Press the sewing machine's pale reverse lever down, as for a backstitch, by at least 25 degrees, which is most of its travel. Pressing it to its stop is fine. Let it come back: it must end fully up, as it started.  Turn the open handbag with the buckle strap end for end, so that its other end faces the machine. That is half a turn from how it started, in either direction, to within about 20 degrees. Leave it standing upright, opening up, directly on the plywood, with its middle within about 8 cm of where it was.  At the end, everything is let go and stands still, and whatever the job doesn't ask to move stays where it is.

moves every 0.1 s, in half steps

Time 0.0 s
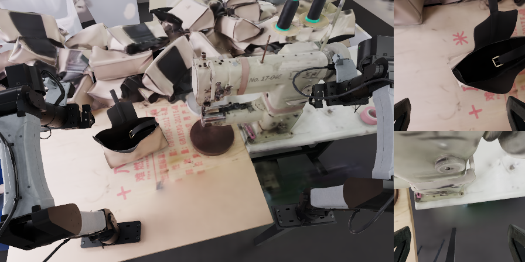C557 R599636367498587549600498508098 L407639350498588547600498508098

R494506501517498502460
R491512504532496505460
R479520497543494508460
R472520494548492511460
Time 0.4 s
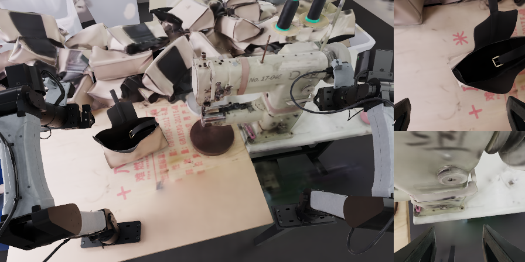C557 R598638369497576565600497509039 L407639350498588547600498508098

R469526497546492512460
R466532504542492513472
R463536511541492515488
R462536513539492516500
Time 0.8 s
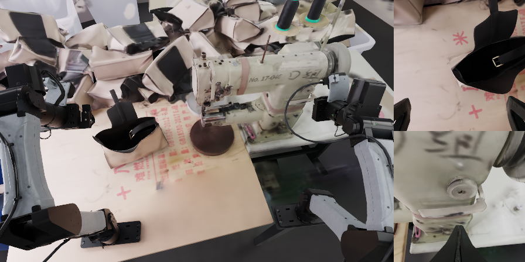C557 R594642372492553584599496512000 L407639350498588547600498508098

R468526505524492513500
R470524505519494512500
R474516512523494511500
R476518510521494510500
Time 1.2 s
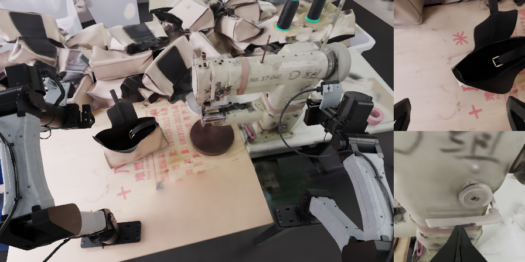C557 R591645374488540591599498514000 L407639350498588547600498508098

R479518507516496508500
R482512504510496508500
R486508503512496507500
R487506505518496508500
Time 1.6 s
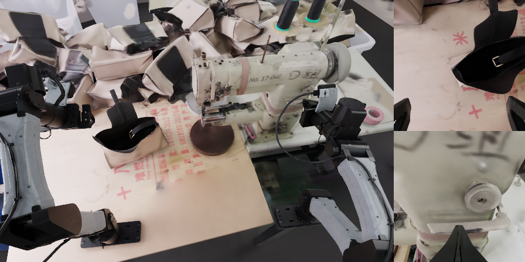C557 R589647376486530594599498515000 L407639350498588547600498508098

R483508506520496508500
R481512505518494508500
R486510503512496507500
R491508498506496507500
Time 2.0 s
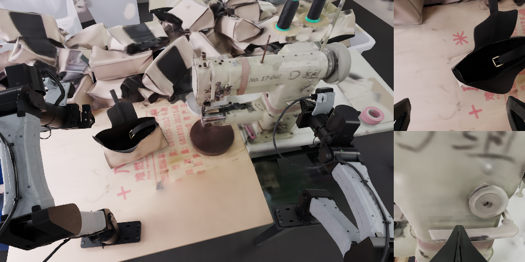C557 R588649378484520597599498517000 L407639350498588547600498508098

R491502496503496505500
R491498496
R493498497
R493498497
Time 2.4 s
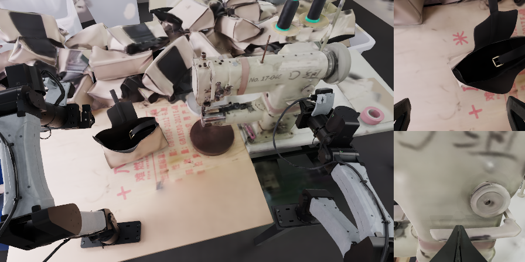C557 R588649378483519597599499517000 L407639350498588547600498508098

R493498497
R495498497
hold
hold
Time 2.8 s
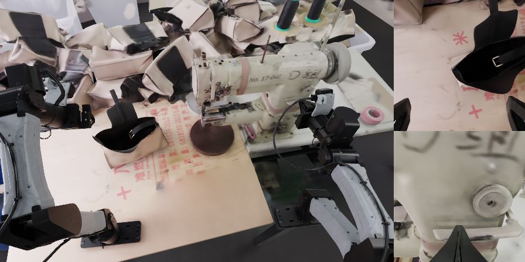C557 R587649377482518597598500518000 L407639350498588547600498508098

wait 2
R497500515500502500500
R493498530500504500500
R497514530
R506528525496508499500
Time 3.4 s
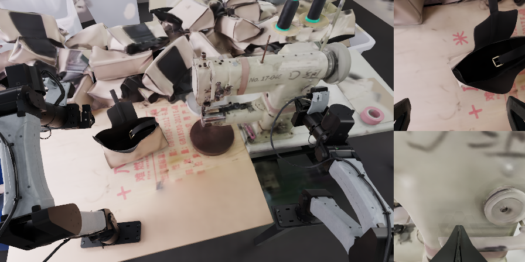C557 R584650381480518596598501521000 L407639350498588547600498508098

R511540514498508499500
R510554506498508499500
R509546502496506499500
R511552502492506500500
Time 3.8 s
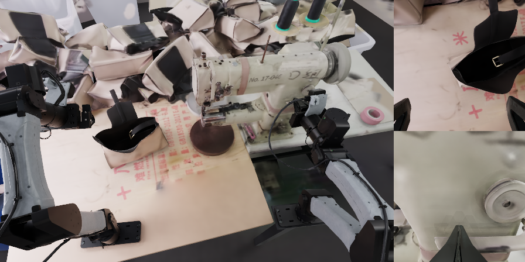C557 R584652382481513597598500520000 L407639350498588547600498508098

R511560502489506498500
R510566500489506498500
R511566502485506499500
R511562502485506499500
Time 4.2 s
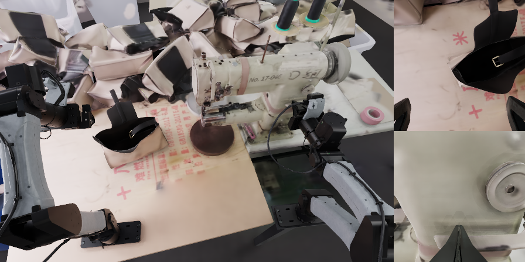C557 R584656382481512597598500520000 L407639350498588547600498508098

R511556502487506499500
R511558502487506499500
R511562502485506497500
R510564500483506498500
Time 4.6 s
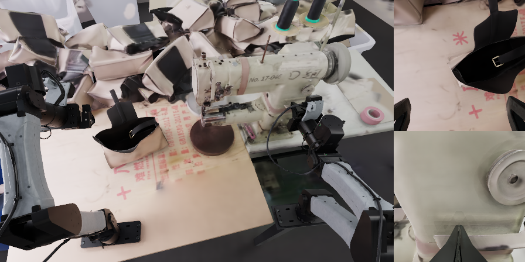C557 R584658382481511598598499520000 L407639350498588547600498508098

R510560500483506498500
R510554500485506497500
R510546500485506499500
R510544500485506499500
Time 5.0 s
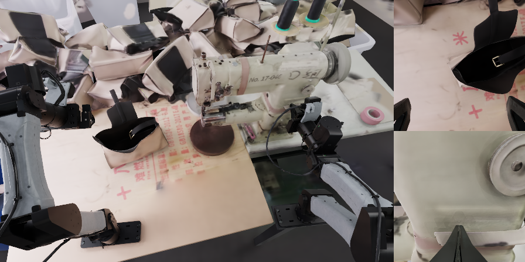C557 R584660382481512597598500520000 L407639350498588547600498508098

R510540500487506499500
R510540500487506499500
R510536500487506499500
R508522500491504498500
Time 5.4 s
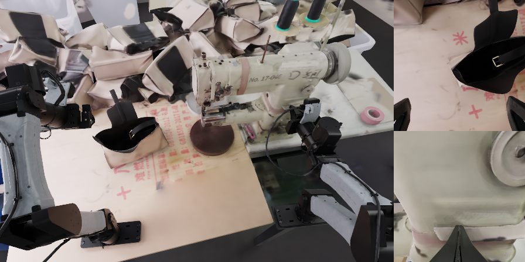C557 R584663382481514597598500519000 L407639350498588547600498508098

R508520500491504498500
R508518500493504497500
R508496500494504499500 L500508502491488496460
R508472500494504499500 L501518504482476492460
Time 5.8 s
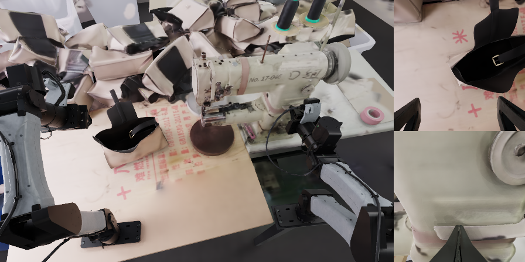C557 R585663381481516597598500519000 L408641349499590543599496510069

R507448503 L500528508477466491469
R508426506 L497526515480460492487
R507408504508504498500 L497528513480456494494
R507394504512504499500 L497530513480454494500
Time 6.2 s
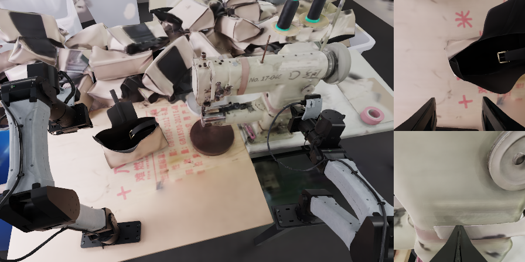C557 R585660381482525595598502518000 L408649350499596527596494528047

R509386494516504498500 L497536515480452494500
R510392483514502499500 L499540515480452494500
R513408466512502499540 L499546513478454495500
R511416460512502499540 L500548508478458495500
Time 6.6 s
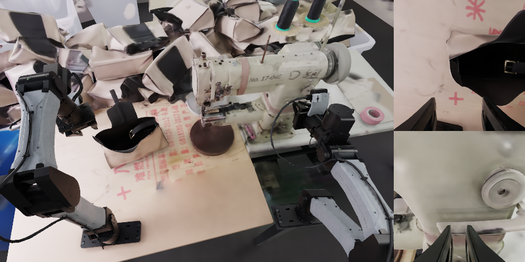C557 R585653378482527595598502518016 L408656352498599516589494546047

R511408467520502499540 L499540506483466496500
R511412469522500499540 L502534501485470495500
R512426471518500498532 L502526500485474497500
R508432471516498498512 L502524500485476497500
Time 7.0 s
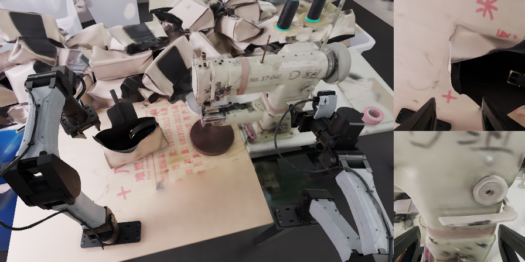C557 R587648373484526595599502516079 L408662353500600507580496560047

R504428474518498498500 L502520501487480497500
R503432479518498498500 L502514501491484498500
R504436481518498498500 L502504501496490499500
R504438481518498498500 L502500501498494500500
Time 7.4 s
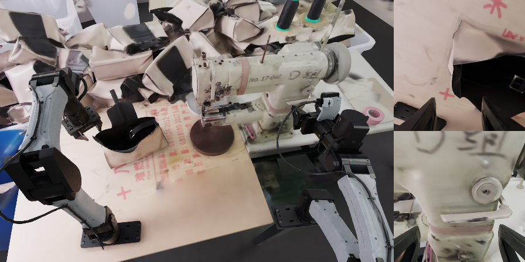C557 R588646369484524596599503516079 L408665353501600501575498566047

R503436477516498496500
R503438477516498496500 L503498503
R502436483518498496500 L503498503
R501438487518498496500 L503498503
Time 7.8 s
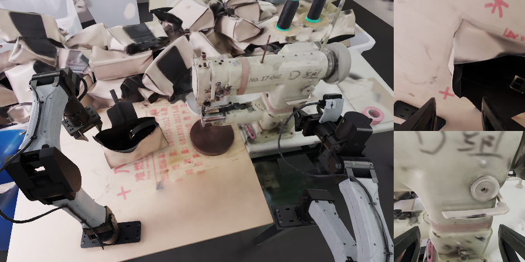C557 R588645367484525596599503516079 L408665353502600500574499567047

R502442489518498496500 L503496503
R502444491518498496500 L501494504
R502444491518498496500 L499494504
R500446492516498496500 L499494504
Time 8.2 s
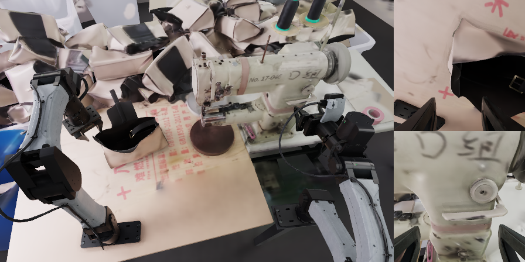C557 R588643366484523596599502516079 L409665353502600500574499567047

R499454494514498497500 L499496502
R499472496510498498500
R501488498
R502496500
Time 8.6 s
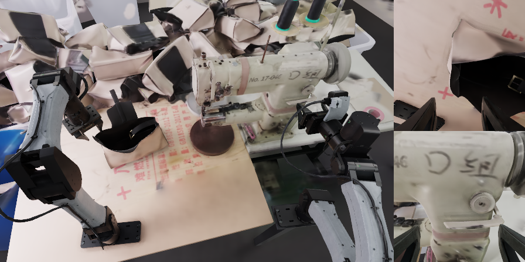C557 R588639366483518597599500517079 L409665353501600500574499567047

hold
hold
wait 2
L503504495
L508510490500498500500
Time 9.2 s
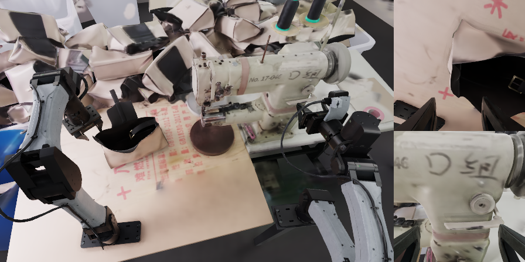C557 R588638366483518597598500517079 L409665353501600500574499567047

L512516481
L514522474500494500500
L511532479
L507542484
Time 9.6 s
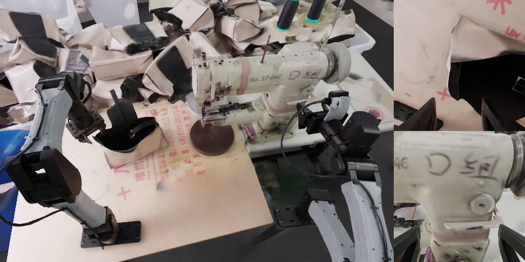C557 R588638366483518597598500517079 L410668352501600500573499568047

L505560485
L504572483
L504550483
L504534483
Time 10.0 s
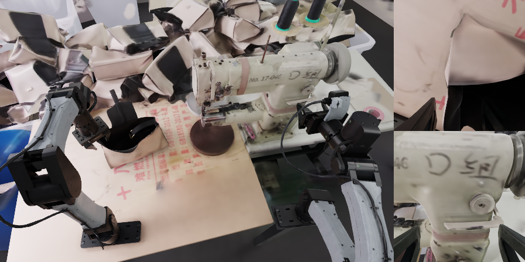C557 R588638366483518597598500517079 L410679352501600500572499569047

L503530487
L503526487
L503518485
L503510487
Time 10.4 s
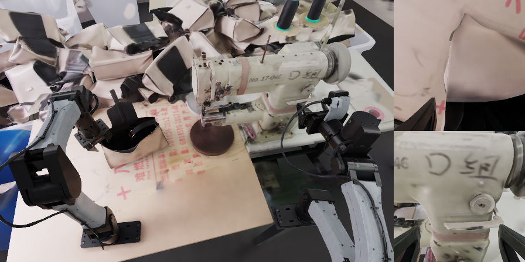C557 R588638366483518597598500517079 L410682352501600500572499569047

L503508487
L501506487500500500460
L501504487500500500460
L501504487500500500476
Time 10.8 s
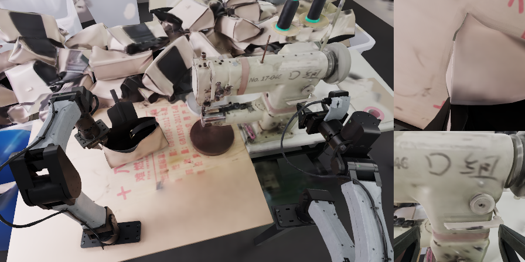C557 R588638366483518597598500517079 L410683351500600499572500569015

L504504489501500498487
L504502491501500498487
L502502491500500498487
L503490493
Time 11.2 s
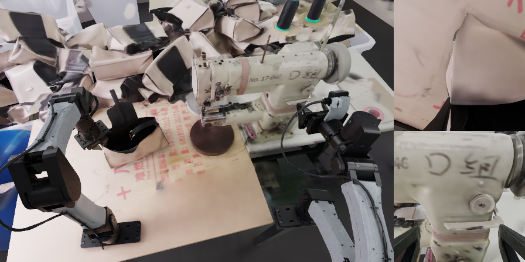C557 R588638366483518597598500517079 L410683351500600501572499569015

L503478493
L501458498
L500440502
L496444519508500500490
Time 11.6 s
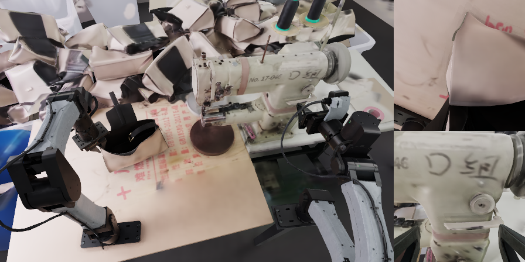C557 R588638366483518597598500517079 L411680347501600494572503569015

L497458530515500501490
L497472523510500500490
L498476519508500500490
L498476519510500500490
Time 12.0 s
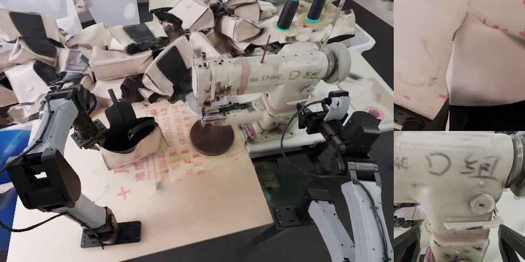C557 R588638366483518597598500517079 L410678348500600496572502569015

L497476521510500500490
L498482517508500498490
L501488512
L503496505
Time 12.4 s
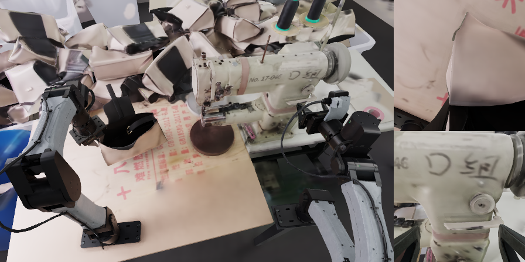C557 R588638366483518597598500517079 L410675350499600500572500569015

L504500501
L504502501
L504502501
hold
hold
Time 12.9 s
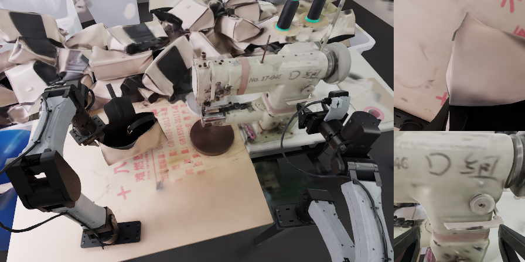C557 R588638366483518597598500517079 L410675350500600500572499569015

hold
hold
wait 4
L499500502500510500490
L499500502500520500490
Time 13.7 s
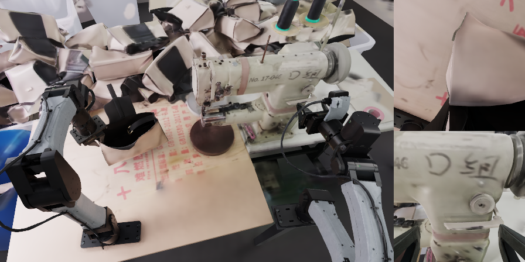C557 R588638366483518597598500517079 L410675351501600500574499567015

L499500506500534500490
L500500508500544500490
L503498512500550500490
L505500511500554500490
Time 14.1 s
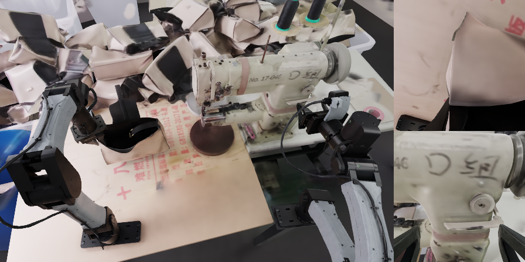C557 R588638366483518597598500517079 L410675352501600500584499554015

L509500512500554500490
L514500515500556500490
L519500518500558500490
L521500520500558500490
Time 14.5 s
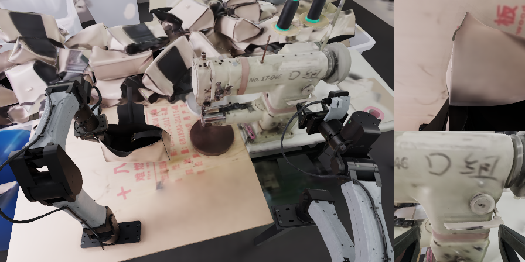C557 R588638366483518597598500517079 L411675354501600500595499530015

L525500519500558500490
L527500520500558500490
L529500520500558500490
L530500522498556500490
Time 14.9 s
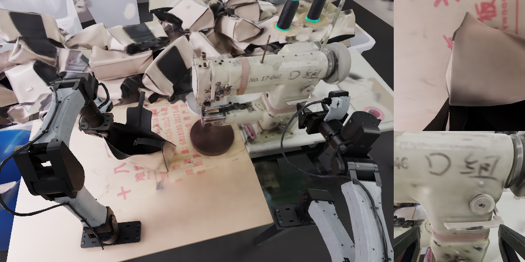C557 R588638366483518597598500517079 L416675359501600501600499499015

L532502521498556500490
L532502523498556500490
L535502525498556500490
L537502524498556500490
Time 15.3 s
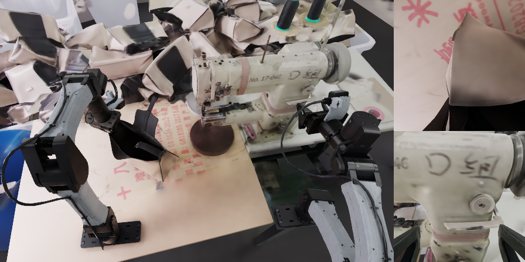C557 R588638366483518597598500517079 L420675363501600500597499475015

L538502524498556500490
L538502524498556500490
L540502523498556500490
L540504523498556500490
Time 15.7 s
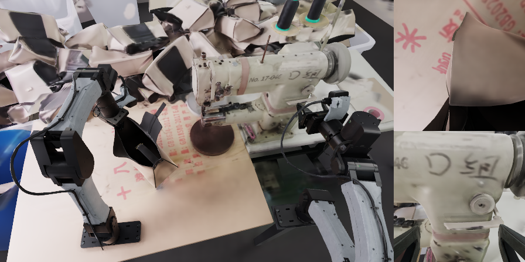C557 R588638366483518597598500517079 L427675368501600500584500446015

L542504523498556500490
L542504523498556500490
L542504521498556500490
L542504521496556501490
